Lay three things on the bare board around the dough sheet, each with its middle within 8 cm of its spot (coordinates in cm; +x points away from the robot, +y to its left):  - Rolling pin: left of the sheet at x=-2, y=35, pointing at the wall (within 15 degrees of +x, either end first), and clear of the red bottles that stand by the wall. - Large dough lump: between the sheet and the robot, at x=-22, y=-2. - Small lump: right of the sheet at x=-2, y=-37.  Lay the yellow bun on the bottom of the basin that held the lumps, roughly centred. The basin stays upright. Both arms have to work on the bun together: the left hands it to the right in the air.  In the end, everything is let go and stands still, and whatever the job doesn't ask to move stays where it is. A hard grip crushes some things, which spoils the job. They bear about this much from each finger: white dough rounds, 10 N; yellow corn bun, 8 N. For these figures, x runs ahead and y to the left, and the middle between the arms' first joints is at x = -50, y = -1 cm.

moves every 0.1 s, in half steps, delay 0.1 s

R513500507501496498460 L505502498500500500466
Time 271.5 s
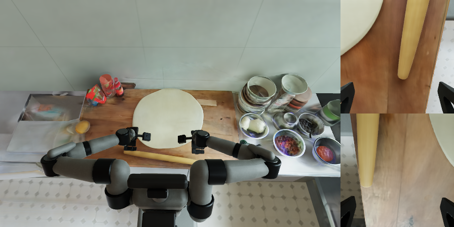C560 R535780354500600500502500600089e590692302 L444777358499600503499503400089e390690303

R525502513502494494460 L509502499501500498465
R556506526506486489471 L524506494499502496478
R578508536507480486491 L536510489498504493500
R599508544509478482500e498464476 L545512486496504492500e513502524
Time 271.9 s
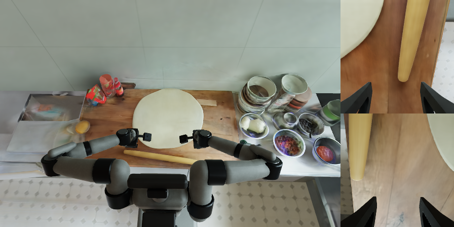C560 R540780358502600503492497600045e590690300 L446778358501600504498504400052e390691303

R602506547510476482500e498468480 L545514486498504493500e516500527
R603502556513476481500 L544510495500504494500
R602500560515474482500 L547506500503504492500
R601504557515474482500 L543512492498504493500
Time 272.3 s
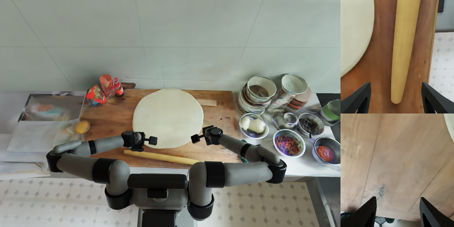C560 R558783367513599510473494596045e591686296 L456781354507600501495502400054e392693308

R602506553513474481500 L545514488498504493500e515512524
R600506553512474483500 L545514486498504493500e517508525
R599508550512474483500 L545514488498504493500
R599508550512474483500 L545512493501504492500
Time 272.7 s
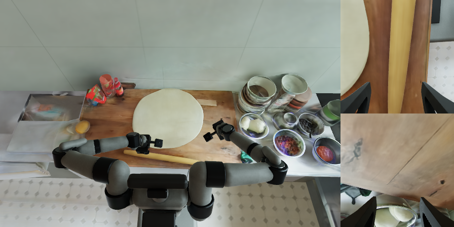C560 R577783378521595523453489588045e591686296 L465784351513599499492500400054e395697312

R597510549512474483500 L544514490498504493500
R595510551512474483500 L543516486496504492500
R588512552510472484500 L544514490498504493500e520514526
R586512552510472484500 L544516490498504493500e520514526
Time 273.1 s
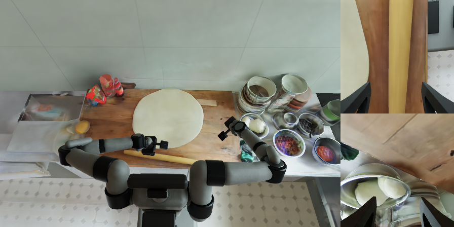C560 R598784388527590535436490576045e591688298 L474787349519598498489500401054e397701316

R588512550512472485500 L545516488498504493500
R579520547509476486500 L548514490499504491500
R570526542508478488500 L543518488498504493500
R540534536506484496500 L531526492498504495500
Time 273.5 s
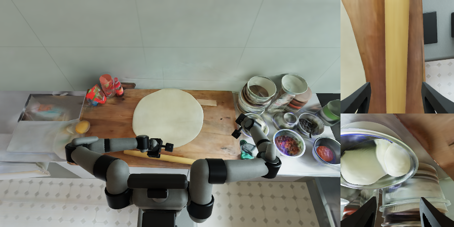C560 R616785398530583547422493563045e590695304 L482790347523597497486500401054e400706320

R522542527503492499500 L523530495
R504538518 L511528500e513510511
R496530511 L506522500e510502508
R496514505 L502510501
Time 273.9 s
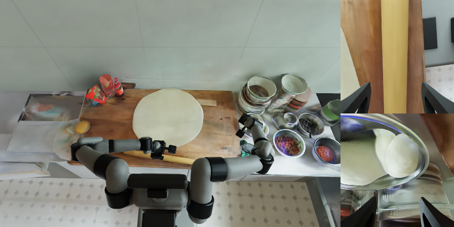C560 R621791403529582550419494558045e589702309 L486795345525597495485499401054e403710322

R501504503 L500500506
L501498504
L501498504
L501498504
L499498504
hold
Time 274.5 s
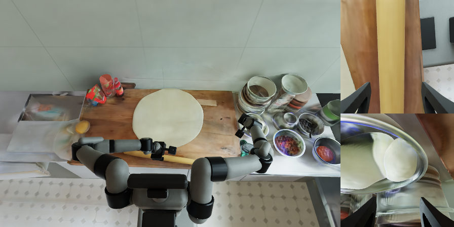C560 R621792404529582550419493558045e588703310 L486796345525597495485499401054e403711322

hold
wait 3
R504510506 L501510503
R505520510503500497500 L501518504
R505542515504502495500 L502532505
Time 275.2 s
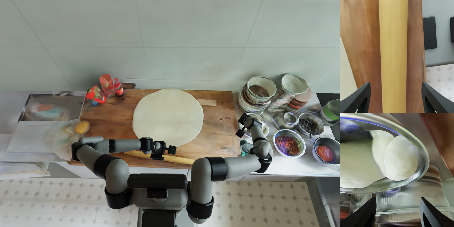C560 R622793405529581551419493558045e587705311 L486797346525597496485499401054e404711323

R505556521506502496500 L504540506
R503558520 L504544501
R500550519 L503540497
R500542519 L504528495
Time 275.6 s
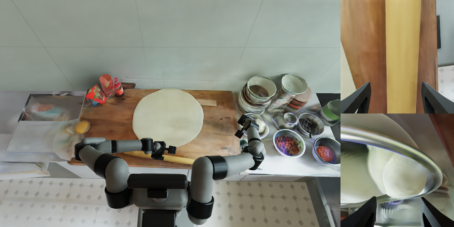C560 R625802408533578553420494559045e583713317 L486804348525597496486500401054e405714323

R498540516 L503520497
R494534511 L503510497
R487530506 L503506497
R490518503499500502495 L503502497501502498495
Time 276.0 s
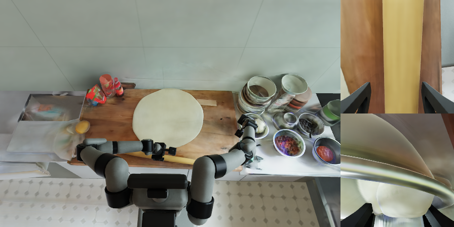C560 R627807412533578553419494559045e577720323 L486807348525597496486500401054e406716323

R494510498499500502495 L501502496501502498495
R495508496498500499495 L499504497500500500495
R498502499500500500495 L499502497500500500495
R499502497500500500495 L499502497500500500495
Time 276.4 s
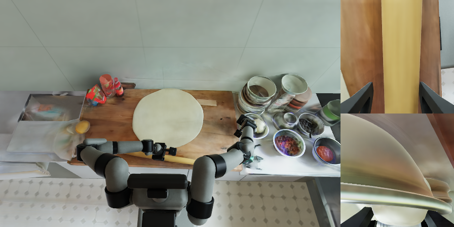C560 R626808412532578554419493559039e576722324 L487807348526596496485500401047e406717323

R499502497498500499495 L498500499500500500495
R501502498498500499495 L500500500500500500495
R501502498498500499495 L500500500500500500495
R501500498500500500495 L500500500500500500495
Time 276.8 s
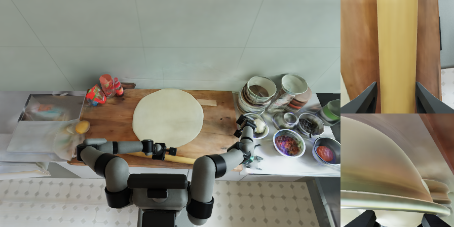C560 R625809412532578553419493559032e576722324 L487807348526596496485500401039e406717323

R500500500500500500495 L500500500500500500495
R500500500500500500495 L500500500500500500495
R500502500500500500495 L500500500500500500495
R503500499500500500495 L500500500500500500495
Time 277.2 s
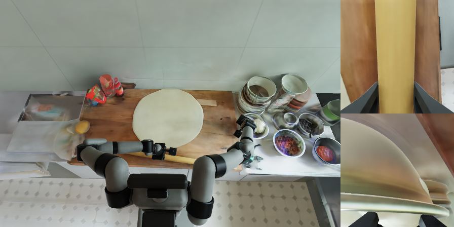C560 R625809412532578553419493559028e576722324 L487807348526596496485500401035e406717323

R503500499500500500495 L500500500500500500495
R500486500500500500508 L500486500500500500508
R500470500 L500470500
R501442503 L501444498
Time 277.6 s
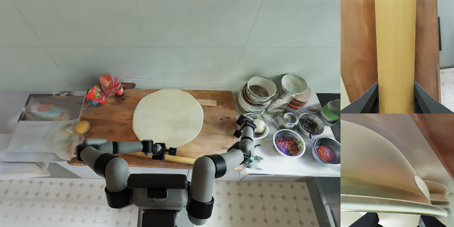C560 R624809411531579553419493558027e576720323 L487806347526596496485500401035e405716323

R509418505 L499426502
R516410514505502498500 L500432506
R520422516506502496500 L497448508
R513458507 L496476501
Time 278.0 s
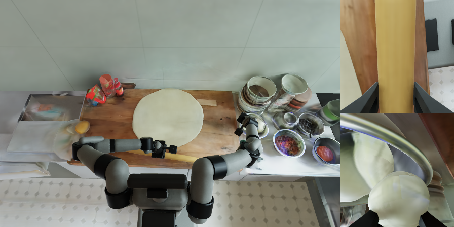C560 R624798411531579552419493558027e581712320 L487795347527596496484500401035e404710323

R501486503 L497488501
R501496503 L499494502
R501494503 L499494502
R501494503 L499494502
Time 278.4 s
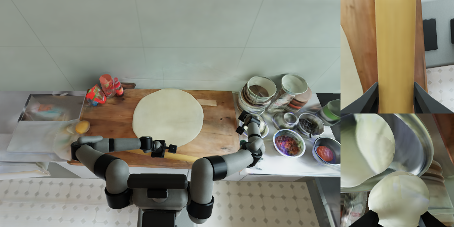C560 R625795412532579553419494558027e582709319 L487794347526596496484500401035e403709323

R501494503 L500494500
R501496503 L502496501
R501496503
R502496501
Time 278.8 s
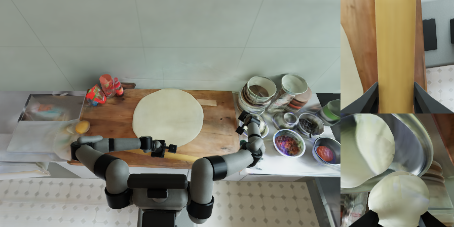C560 R625795411532579553419494558027e582709318 L487793347526596495485500401035e403709323

hold
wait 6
R488502498 L487500506500494500500
R477502494 L476500513500486500500
R450500486 L446502525499470502500
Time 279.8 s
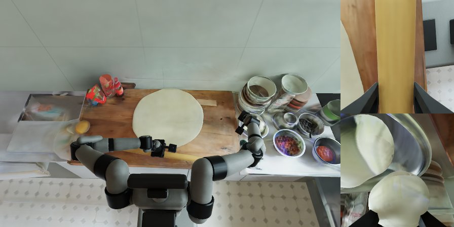C560 R623795411532579552419494558027e583708317 L486792347526596496487499401035e402708322

R433498478 L426504535502458501500
R418498473 L406508537499448502500
R416496472 L400508537497446501500
R412498473 L399508538499444502500e467486461
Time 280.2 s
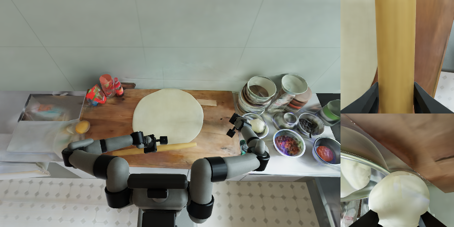C560 R608796406531579552419494558027e587703311 L472792356527596504517500401035e396708315

R411498475 L400508537499444502500e474482465
R420508480 L399508545499444502500
R431518486 L401508552502446501500
R448534492 L406514549500446500500
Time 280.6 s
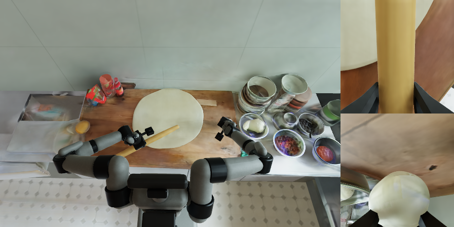C560 R590797401532579553419494558027e588701308 L453792364522597513553499415035e391706309

R455548497 L409516553500444500500
R458552500 L410518555502444501500
R466550499 L410518557502446501500
R489536500 L410518557499446502500
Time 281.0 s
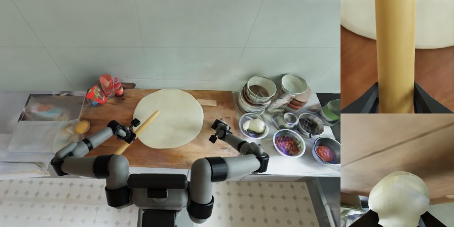C560 R582805400531579552419493559027e586705310 L435795375516597520581499441035e390707308

R495524502 L410514561501444503500
R497516503 L421514561502446501500
R497512503 L424518560503446499500
R496506505502500501528 L427524550502454501500
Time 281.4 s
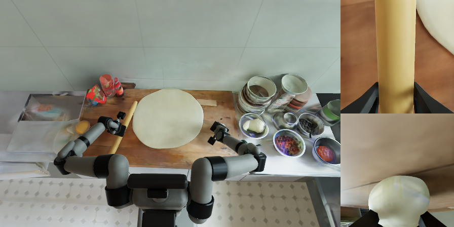C560 R582809399532579552419494559027e585709312 L417797386506597524597499477035e391710310

R498504506502500501528 L435522547501464503500
R497490503502498501518 L460526535504480501500
R499478502 L479534524504490499500
R497452501 L489536507
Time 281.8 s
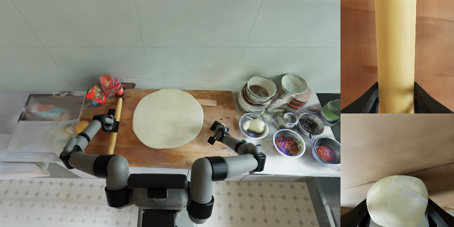C560 R581809400532579552419494559054e586708311 L405802393500597525600500498035e395710316

R506430502 L493534502e514502514
R527436503500510506523 L496524499e512492513
R544450503500518513523 L498508506
R568476499498530523513 L499504504502498501529
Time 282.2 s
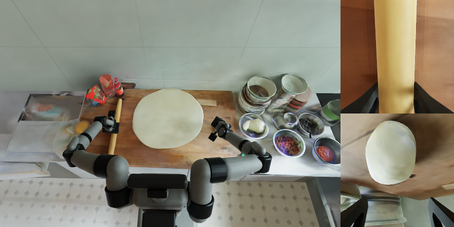C560 R583797401531580552422490561070e587701309 L404807394500597525600500499035e397711318

R586496497497538531500 L499506502502500501529
R599502501499542534500 L498496499500502500519
R597512490496542535500 L498486499e503476503
R592514492498540535500 L496464499499508502500e500458500
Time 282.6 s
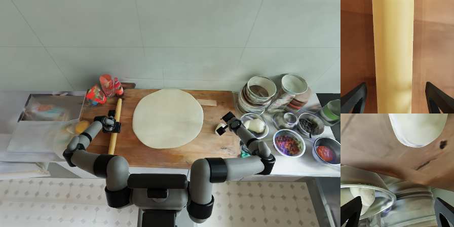C560 R600794401526587542444478580077e589700307 L405807394501597525600499498062e397710318

R591510496499540534500 L490446503501512503500
R588512497499540534500 L473440505498520506528
R575516497498540535500 L454448498494528511528
R551532495495528526500 L431466497489536513517
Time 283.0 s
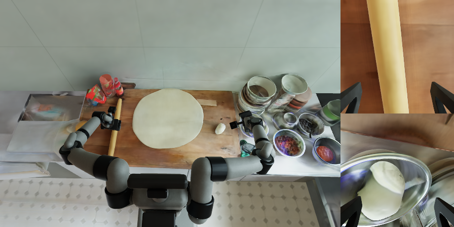C560 R621793401517592536476468592077e589704310 L405797395504597524599500486081e397702318

R530544494496518518500 L416476498486542516500
R499554496497506509500 L408484495483546519500
R488558498 L416484498483548517500
R489550496 L423484502484548515500
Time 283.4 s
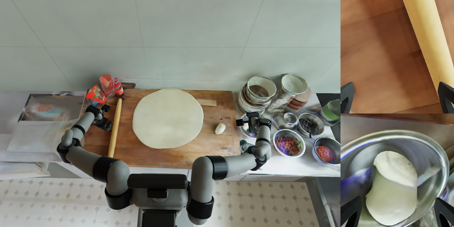C560 R627798401511594533491468594077e586711315 L388791394499599514590507456089e398696318

R492544493 L422482504484548515500
R486528491 L420482503484548515500
R484518486 L418484503484550515500
R480508484 L419486501483550517500
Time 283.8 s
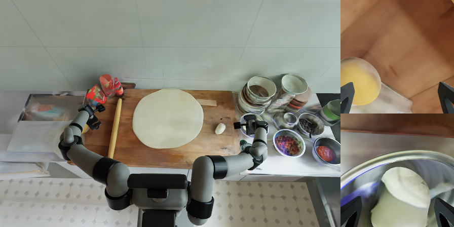C560 R624805399510594532490469595077e585714316 L372787395492600504569509428089e400694320

R492500480 L418488496483548517500
R488502479 L427494497484544515500
R487504478 L432498499485540514500
R484506479 L454518498488530509500
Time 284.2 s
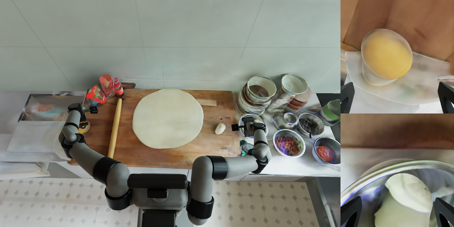C560 R622804396510594533490468594076e588711311 L355782396480598499541507409089e402695323

R485508478 L474540491490518505500
R488510481 L493546491493510502500
R489510483 L500536494496504501500
R501502490498504495500 L501522496
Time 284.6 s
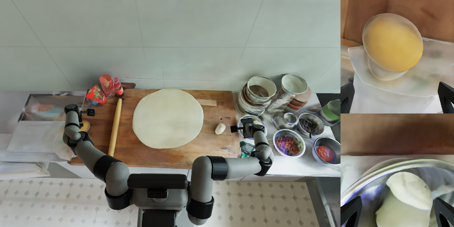C560 R620804393511594533490468594076e589707308 L350786397477597497531505405089e405699327

R512492496497508490500 L498512493
R533470503496518482500 L498510493
R550452507495526473500 L498508493
R543466517497520478500 L498508493
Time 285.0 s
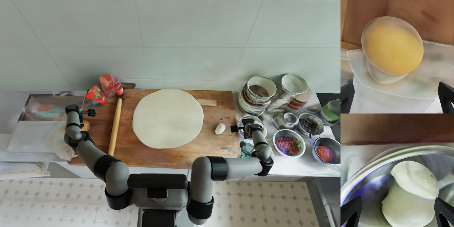C560 R624801392522593528496472596076e589706308 L350787397477597497531504405089e405701327

R527496518498510487500 L498508495
R512526508498504493500 L499506496
R499536504 L498506495
R499524502
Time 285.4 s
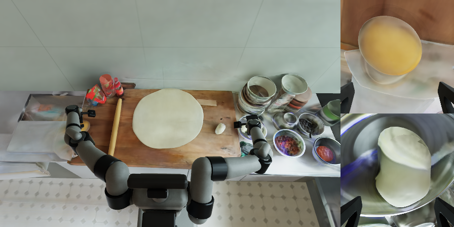C560 R630798395533591526501472596076e588705310 L350788396477597496530504405089e405701327

R501510503
R501504503
R499504504
R499504502
R499504504
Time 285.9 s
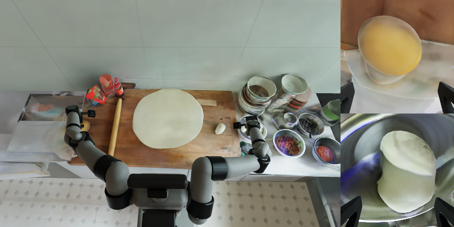C560 R630800395533591525502473596076e588707311 L350788396477597496530504405089e405701327

R499504502
hold
hold
hold
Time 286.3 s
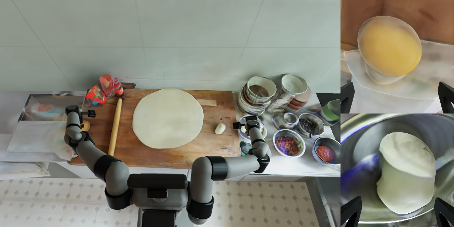C560 R630801395533591525501473596076e587708311 L350788396477597496530504405089e405701327

hold
R502508507497496497500
R504516514492492493500
R500532517491492495500
R496544518491494497500
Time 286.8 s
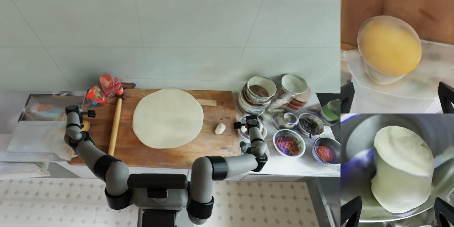C560 R632802397536590525497474597076e586710314 L350788396477597496530504405089e405701327

R497550509492498499500
R494548504
R493534502
R496528501
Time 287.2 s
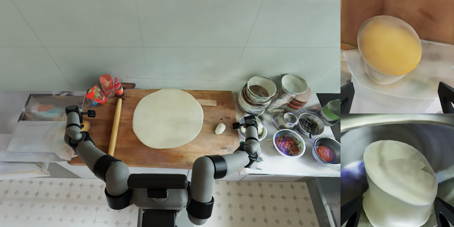C560 R633809400537590523495477597076e580718320 L350788396477597496530504405089e405701327

R499522504
R499522504
R495522502
R494522500
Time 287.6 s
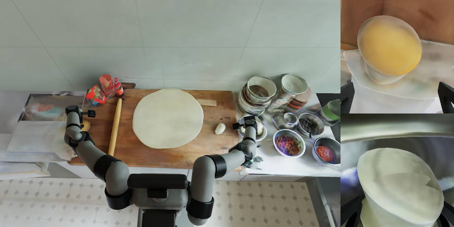C560 R634812401537590523495477597076e577722323 L350788396477597496530504405089e405701327

R496518499
R494518498
R492520497
R492518499
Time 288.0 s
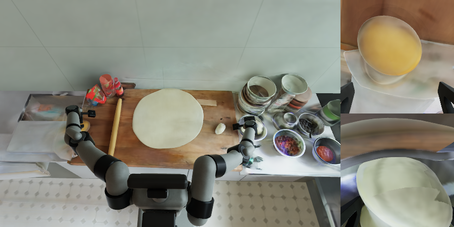C560 R634815401537590523495477597076e576726323 L350788396477597496530504405089e405701327

R492510499
R494506500
hold
hold
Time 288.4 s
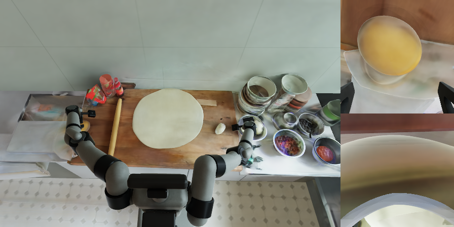C560 R634817401537590523495477597077e575729323 L350788396477597496530504405089e405701327

hold
R496500499
hold
hold
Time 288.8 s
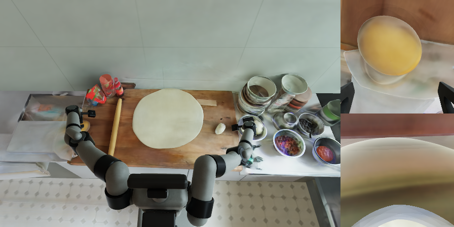C560 R633817401536590522494478597077e575729323 L350788396477597496530504405089e405701327

hold
hold
R500498500500500500495 L502502501503494499500
R500498500502500501495 L501506503505486498500
R502498501501500498495 L501512504508474496500
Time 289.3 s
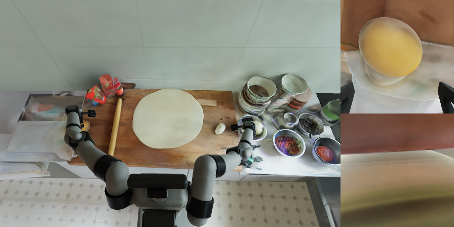C560 R632818401536591522495478597074e575729323 L350788396478597497532504405089e405701328

R506496502501500498495 L501520504510466495500
R502498501501500498495 L502524505512462496500
R500500500500500500495 L502524505512462496500
R499498502502500501495 L505522504510462495500
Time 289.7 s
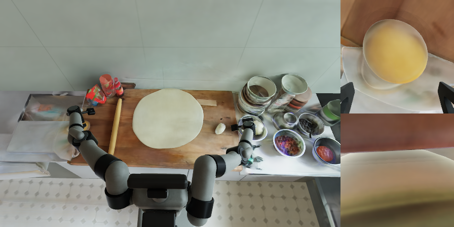C560 R632817401536591522495478598067e575729323 L350791397481598500553510416089e407704330

R501500503502500501495 L503522503510464495500
R499500502500500500495 L501528503508472496500
R500500500500500500495 L496534499505480498500
R500500500500498500495 L497544497501492498500
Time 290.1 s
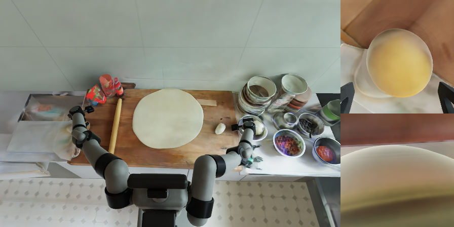C560 R633817401536591522495478597064e575729323 L350796399484599504570514431089e408709331

R499500502500500500507 L499548497
L498542493
L497534490
L504518495498498499495
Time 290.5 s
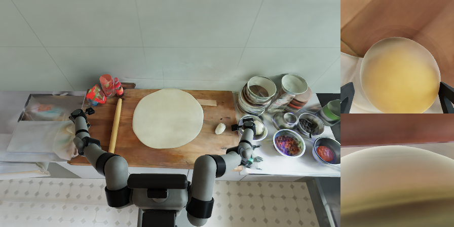C560 R633817401536591522495478597063e575729323 L349803399483599504572515432090e406718329

L506508500498500499495
L502500501500498500495
L497494501500498500495
L500496500500498500495
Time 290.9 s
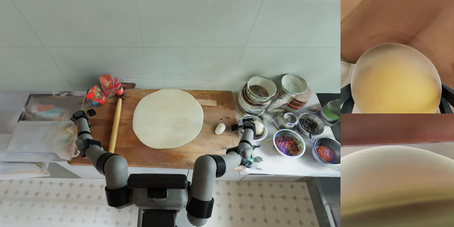C560 R633817401536590522495478597063e575729323 L350806399484599503572514432083e407722329

L498494499499498502495
L498496499500500500495
L497498501500500500495
L496498499500500500495
